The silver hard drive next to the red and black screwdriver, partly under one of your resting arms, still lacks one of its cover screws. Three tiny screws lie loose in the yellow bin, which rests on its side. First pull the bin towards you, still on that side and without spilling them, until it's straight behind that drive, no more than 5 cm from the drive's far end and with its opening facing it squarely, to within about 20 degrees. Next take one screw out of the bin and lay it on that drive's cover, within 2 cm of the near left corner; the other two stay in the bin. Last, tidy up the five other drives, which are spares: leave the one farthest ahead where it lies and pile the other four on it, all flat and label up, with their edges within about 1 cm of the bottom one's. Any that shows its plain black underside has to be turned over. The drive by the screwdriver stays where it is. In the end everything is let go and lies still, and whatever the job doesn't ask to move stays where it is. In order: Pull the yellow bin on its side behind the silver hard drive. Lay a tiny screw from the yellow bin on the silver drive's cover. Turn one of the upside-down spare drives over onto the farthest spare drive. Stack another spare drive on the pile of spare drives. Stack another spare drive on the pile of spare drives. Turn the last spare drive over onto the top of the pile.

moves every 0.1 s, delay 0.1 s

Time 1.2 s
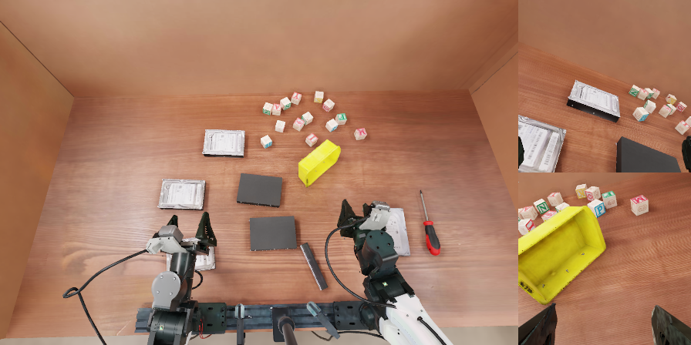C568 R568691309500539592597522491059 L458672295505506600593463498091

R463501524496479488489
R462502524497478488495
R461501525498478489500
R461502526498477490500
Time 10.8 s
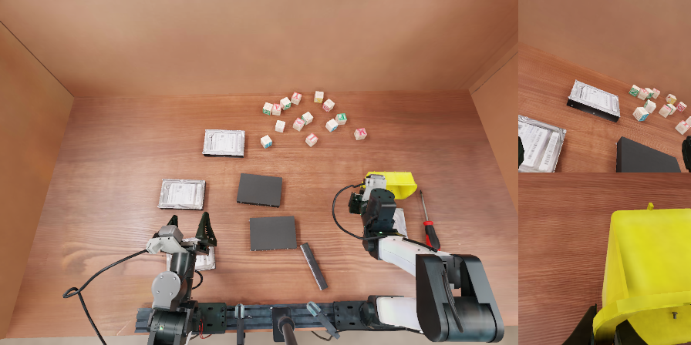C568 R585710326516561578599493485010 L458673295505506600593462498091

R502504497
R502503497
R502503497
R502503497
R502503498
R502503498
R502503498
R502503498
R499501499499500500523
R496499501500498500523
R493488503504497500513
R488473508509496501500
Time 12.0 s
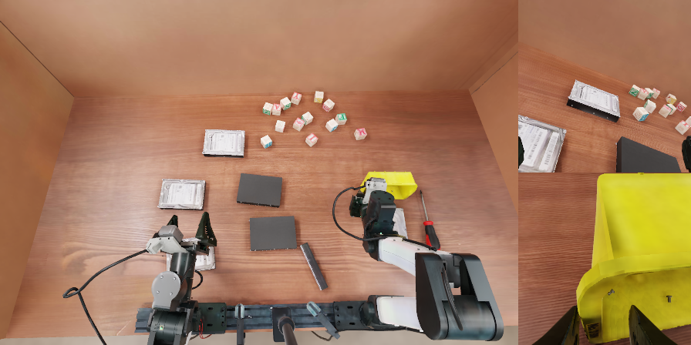C568 R586713323518564574598491483031 L458673295505506600593463498091

R486465497509496501500
R485458488509496502500
R492466488506493503500
R501476493505491504500
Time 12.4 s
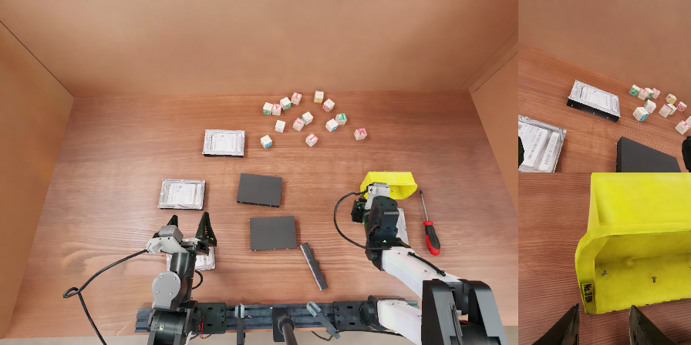C568 R586708317520564574598491482031 L458673295505506600593463498091

R512487506502488505495
R514492515500485505495
R503489520502484504490
R499484527505483503492
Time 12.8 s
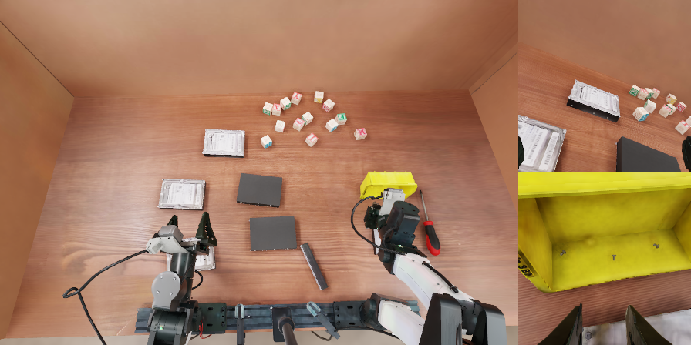C568 R596710313518569570598493481025 L458673295505506600593463498091

R501482529506483503500
R505484528505485503500
R500482526506486502500
R495483525507487502500
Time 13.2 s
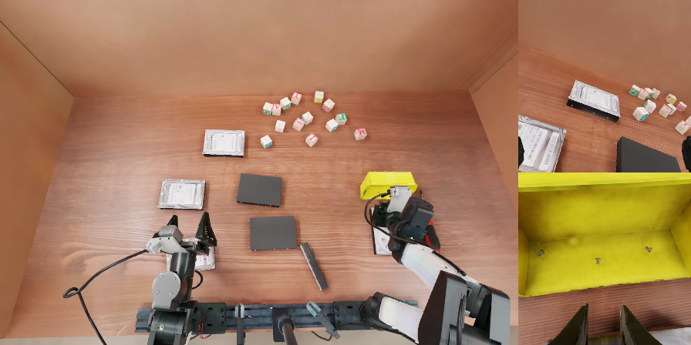C568 R600713315512573567599496487020 L458673295505506600593463498091

R493485523506488502500
R493487522505489502500
R494486522506490502500
R495488520505491502500
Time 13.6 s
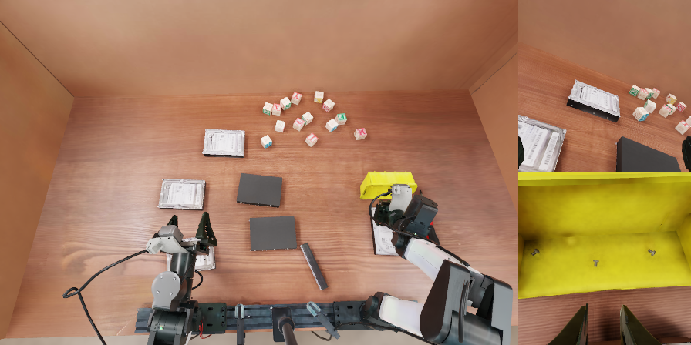C568 R601715316507575566600498492020 L458673295505506600593463498091

R495490518504492502500
R495492517503492502500
R495491516504493501500
R494490515504493501500
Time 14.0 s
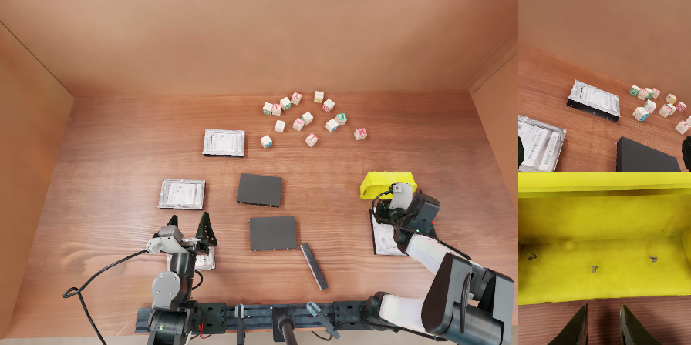C568 R602715317505575566600499494020 L458673295505506600593463498091

R494489513504494501500
R494489513504494501500
R494489513504494501500
R494489513504494501500
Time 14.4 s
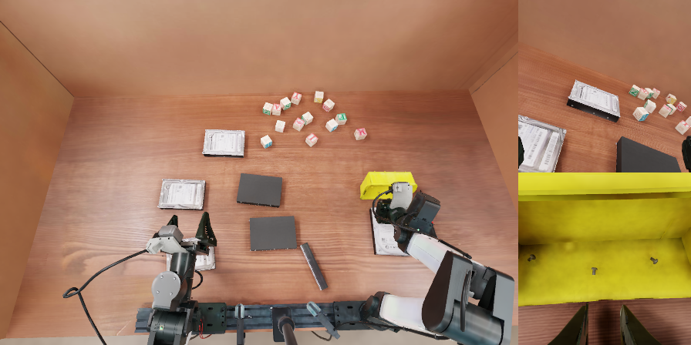C568 R602716318504575566600500494020 L458673295505506600593463498091

R494489512505495501500
R495489511505496500500
R496490510504497500500
R499492508503498500500
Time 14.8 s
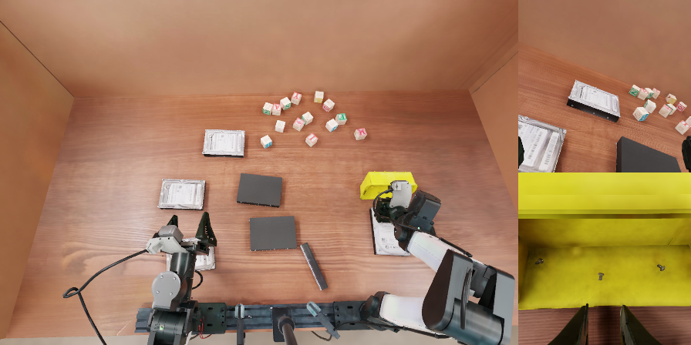C568 R601715319501575566600501497020 L458673295505506600593463498091

R499494505
R499497502
hold
hold
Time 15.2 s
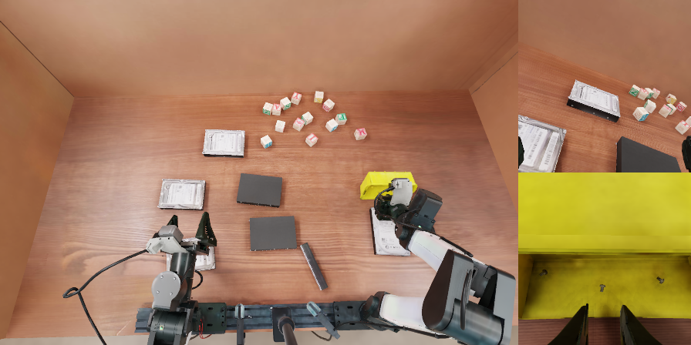C568 R601714320500574568600501499020 L458673295505506600593463498091

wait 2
R499499506501500499500
R498499511502501498500
R499502513
R501507510
R503510506498503501500
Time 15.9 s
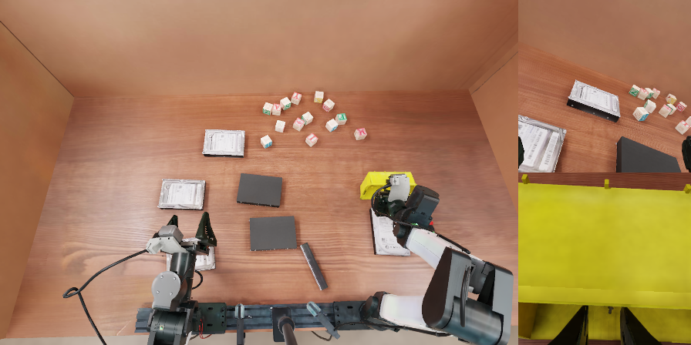C568 R599712324499571571600499502020 L458673295505506600593463498091

R504508505499503501500
R505509505499503501500
R505510505499503501500
R505511504498503501500
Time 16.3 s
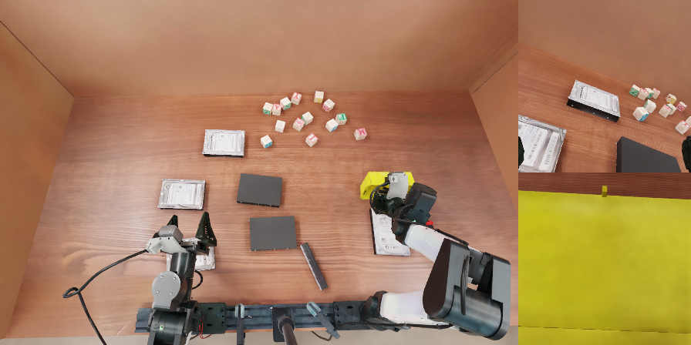C568 R599713327499570571600499502020 L458673295505506600593463498091

R504509502498503501500
R503507500498503501500
R503505500499503501500
R503505499498503501500
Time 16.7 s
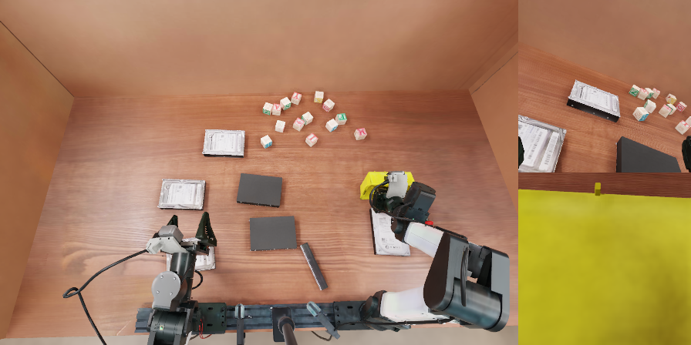C568 R600715328499570571600499502020 L458673295505506600593463498091

R502506499498503501500
R502506498498503501500
R502505498498503501500
R502503498
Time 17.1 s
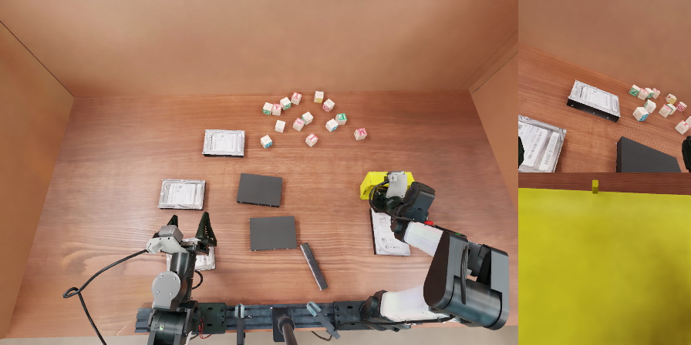C568 R600715328500571571600500501020 L458673295505506600593463498091

R502502499
R501502499
hold
hold
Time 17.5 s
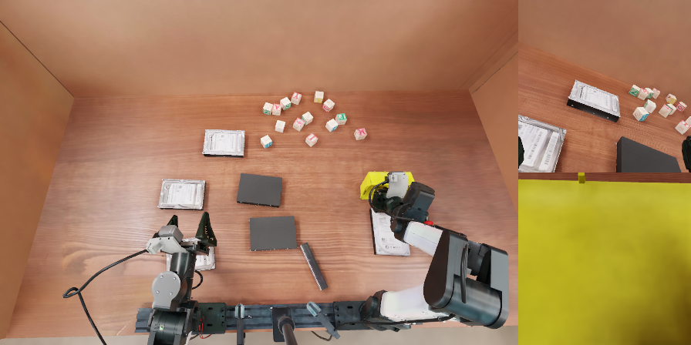C568 R600716327501571570600500499020 L458673295505506600593463498091

hold
R499504499499500500500
R499507498498500500500
R499509497497500501500
R499508497
R499507497498500501500
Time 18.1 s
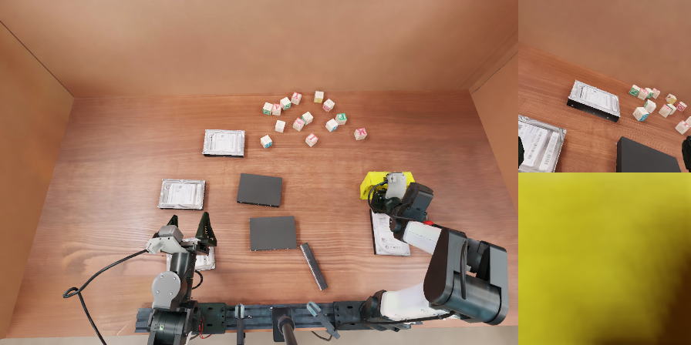C568 R600717327500572569600500499020 L458673295505506600593463498091

R499509496
R499509496497500501500
R498508495497500501500
R498508495497500501495
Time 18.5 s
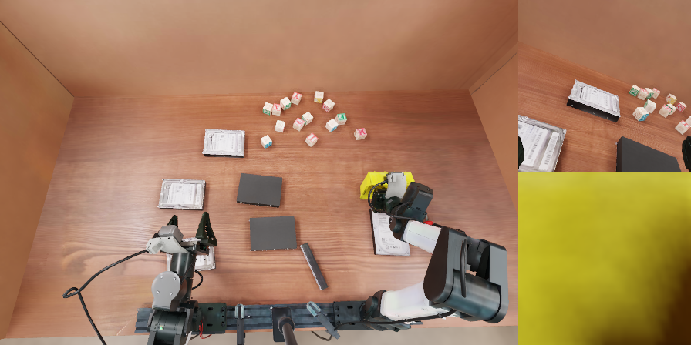C568 R600717328501572570600500499020 L458673295505506600593463498091

R498508494497500501495
R498508494497500501493
R499508494497500501494
R500508494497500500495
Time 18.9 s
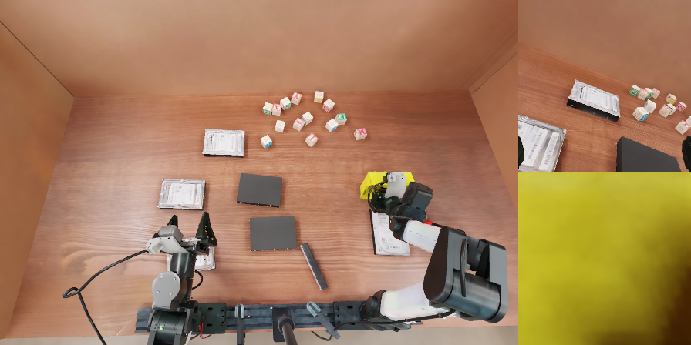C568 R599717328499572570600501500012 L458673295505506600593463498091

R501508494497501500495
R501508494497501500495
R502508494497501499500
R502508494497501499500
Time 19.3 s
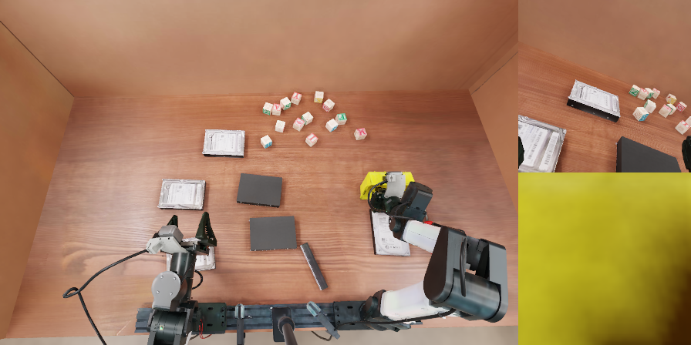C568 R599717328498572570600502501003 L458673295505506600593463498091

R502508494497501499500
R502508494497501499500
R502508494497501499506
R502508494497501499500
R502507494497501499500
R502507494497501499500
R504491498501501498500
R505474502505501496500
R506471499505501496500
R507470498506501496500
R503475489504500498500
R500482480502499499500
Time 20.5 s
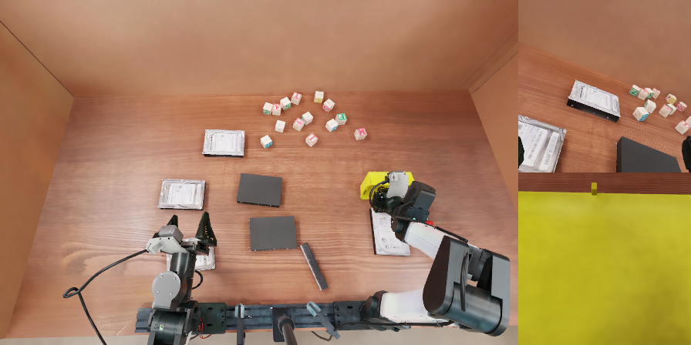C568 R600714326500572569600501499003 L458673295505506600593463498091

R498482471
R497481468503498499500
R497480466500498498500
R497481466497498497500
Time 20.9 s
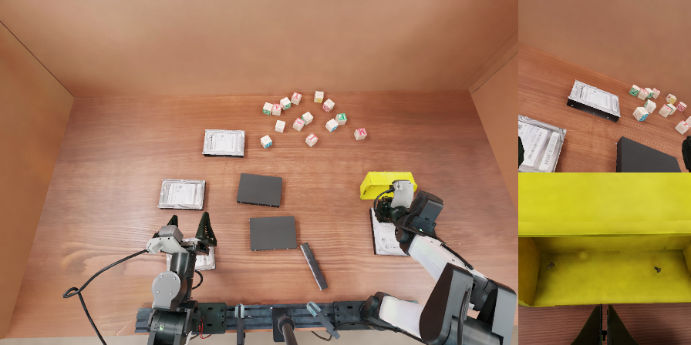C568 R600711316502575567600501496003 L458673295505506600593463498091

R495484464496497496500
R495486462496497495500
R496490470498498495500
R497493470498498495500
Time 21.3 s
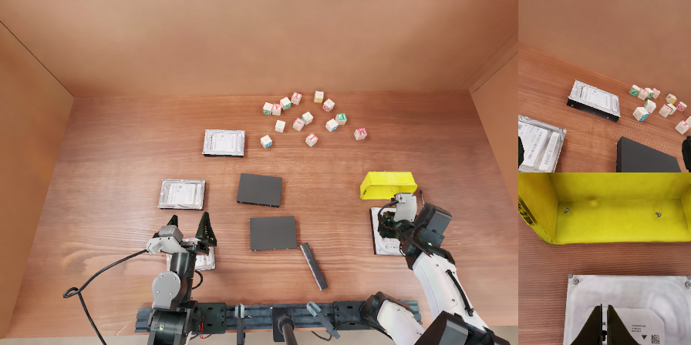C568 R597707303501581559600501497003 L458673295505506600593463498091

R496497466496499496500
R496498469496499496500
R496499475498498495500
R496501477498497496500
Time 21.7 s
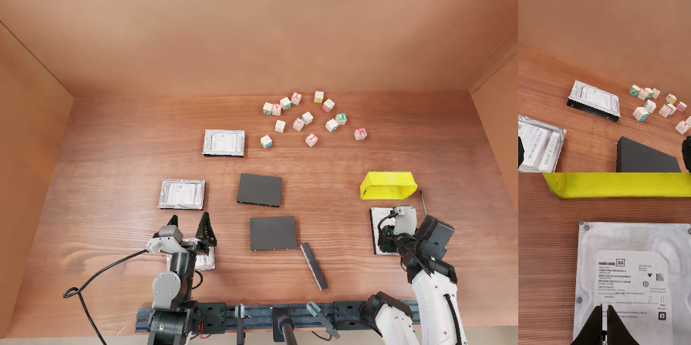C568 R595707293502585553600499497003 L458673295505506600593463498091

R496503477497498497500
R497502482498498497500
R497502486499498497500
R498502490500498497500
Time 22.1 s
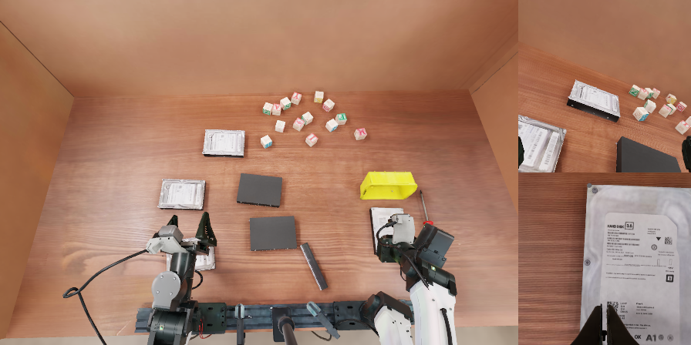C568 R594708286502587549600498498003 L458673295505506600593463498091

R500503491500498497500
R500504491499499498500
R500505490497499498500
R500505490497500498500
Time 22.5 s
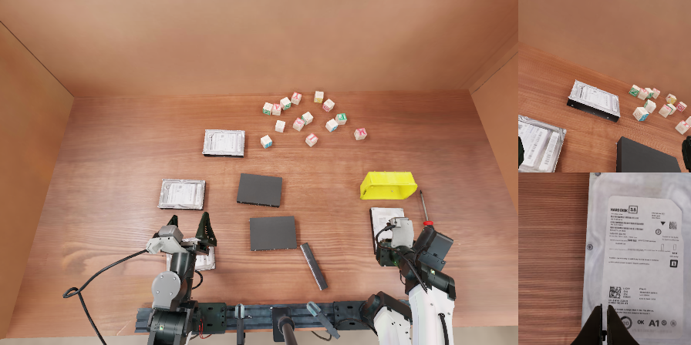C568 R593708283503589546600498498003 L458673295505506600593463498091

R501505491498500498500
R501503494
R501502496
R500501497
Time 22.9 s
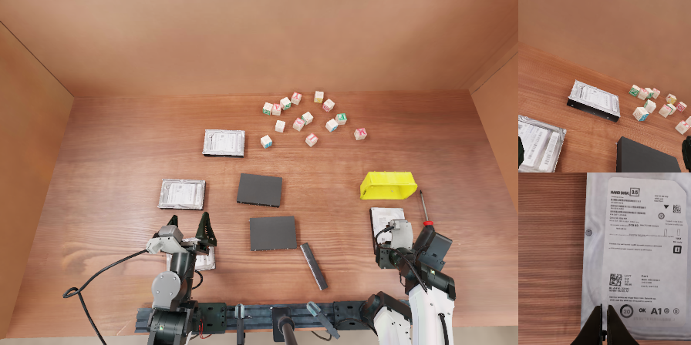C568 R593710281504590543600497498003 L458673295505506600593463498091

R500501497
R500501497
R500501498
hold
hold
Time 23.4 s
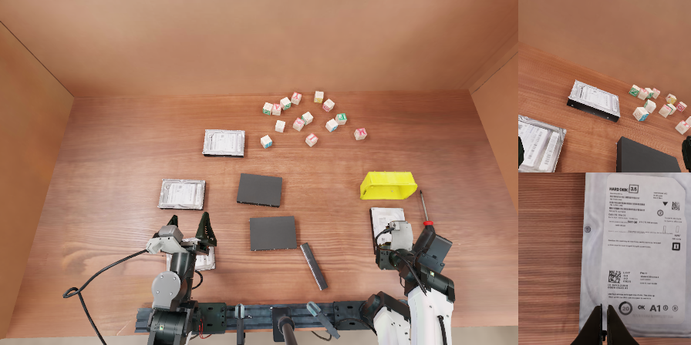C568 R593710281504590543600496498003 L458673295505506600593463498091

hold
hold
hold
hold
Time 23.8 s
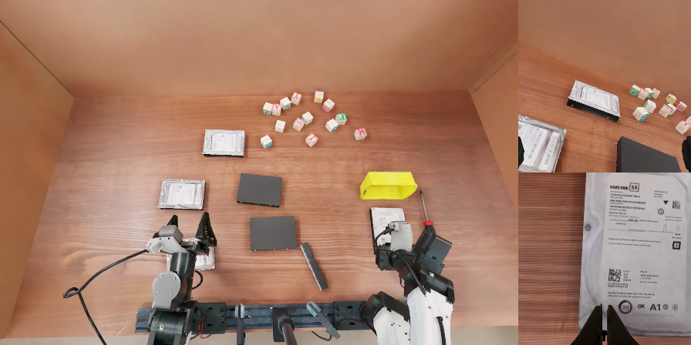C568 R593710280505590543600496498003 L458673295505506600593463498091

R498501503499501501500
R496502505498503501500
R496502507498504502500
R498501505498505502500
R501499504499504501500
R502497505500503500500
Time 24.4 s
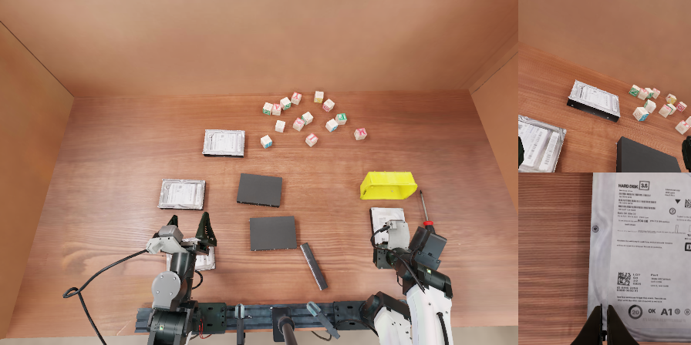C568 R592711281504591541600497497003 L458673295505506600593463498091

R502496505
R502496505
R502495506
R502495506
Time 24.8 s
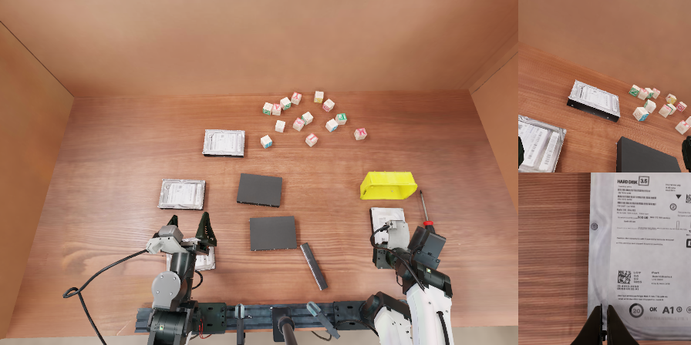C568 R592712281504591540600498496003 L458673295505506600593463498091

R502495505
R502495504
R502496503
R501498502
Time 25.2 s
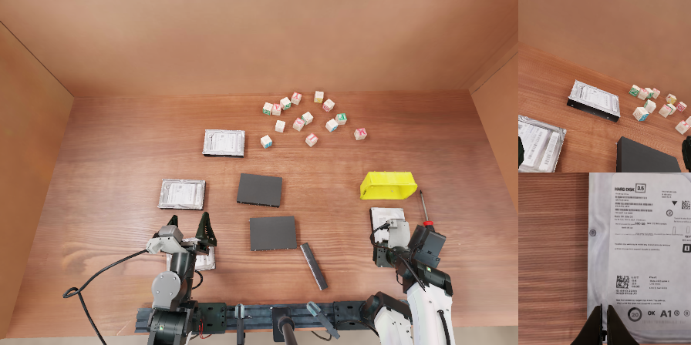C568 R592711282504591541600498495003 L458673295505506600593463498091

hold
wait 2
R499502499
R499504498498500501500
R498507496496500502500
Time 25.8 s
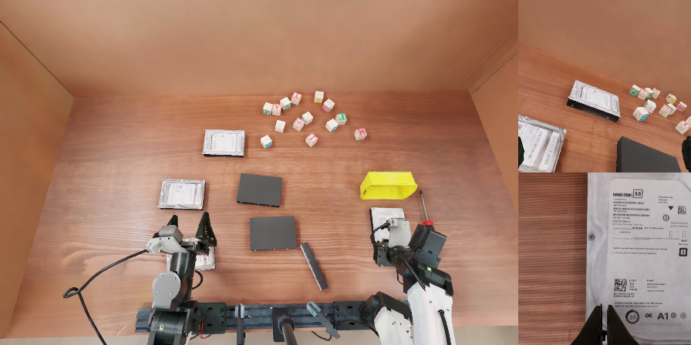C568 R592710282504591542600497495003 L458673295505506600593463498091

R497509495495500502500
R498506496496500502500
R498506496497500502500
R498506496496500502500
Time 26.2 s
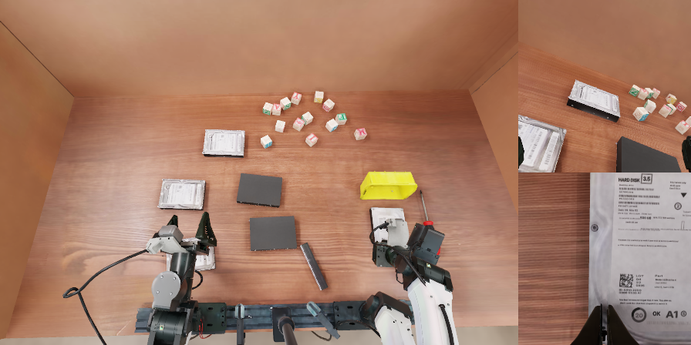C568 R592713281502593537600499495003 L458673295505506600593463498091

R498507495496500502500
R499508494495500502500
R500500500500500500500
hold
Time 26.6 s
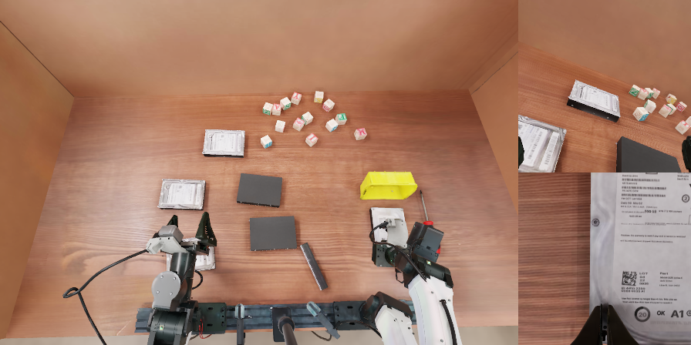C568 R592714281501594535600501495003 L458673295505506600593463498091

hold
R500502499
R500502499499500500514
R500502499499500500512
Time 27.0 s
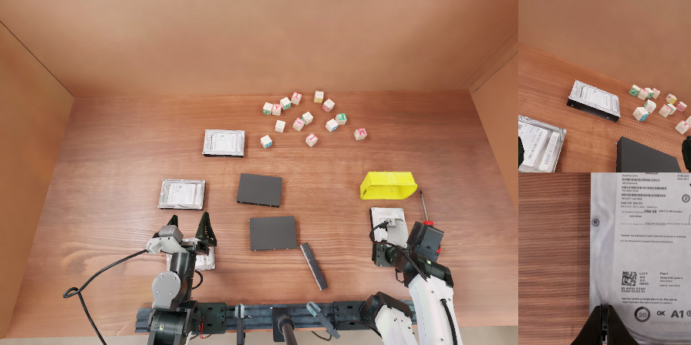C568 R592714281501594535600500495008 L458673295505506600593463498091

R499502498499500501506
R499501498
R499501498
R499501498
R502492504505500498500
R505482511511500495500
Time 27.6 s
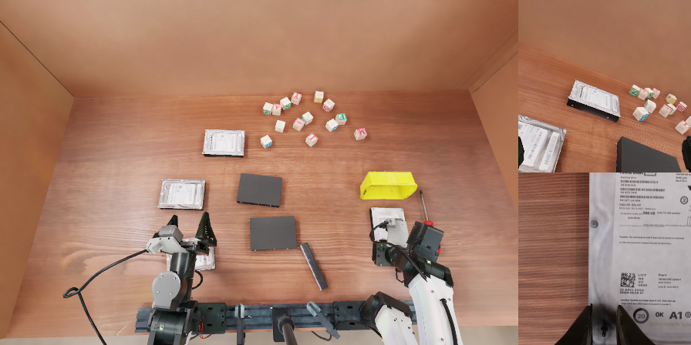C568 R592713281501594535600500495015 L458673295505506600593463498091

R503478509509500496510
R501479503505500498510
R500481500500500500525
R501479502500500500521
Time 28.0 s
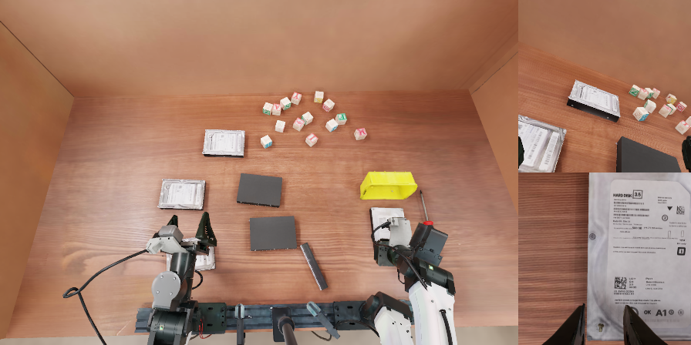C568 R592709282504592540600498495029 L458673295505506600593463498091

R502483504501500500510
R502490503
R501495502
R500496501
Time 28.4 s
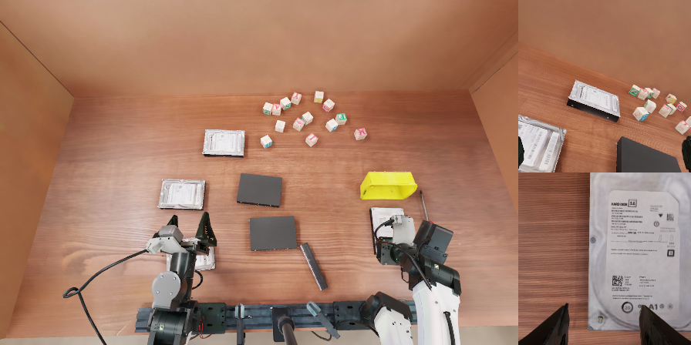C568 R592705282504592540600498495044 L458673295505506600593463498091

R500496501
R500496501
R500496502
R500496502
